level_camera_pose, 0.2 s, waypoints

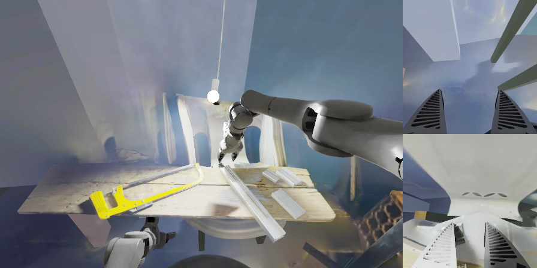R 130 589 648, -4 95 30, 99 -1 16, 65. L -197 840 391, 2 86 51, 100 -2 -1, 119. Base. Camera 592, 0 55 84, 100 0 0
R533647412496595530599499516065 L451710348502586551600498499119 B500500500

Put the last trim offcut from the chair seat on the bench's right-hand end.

R528646411492596529596500527066
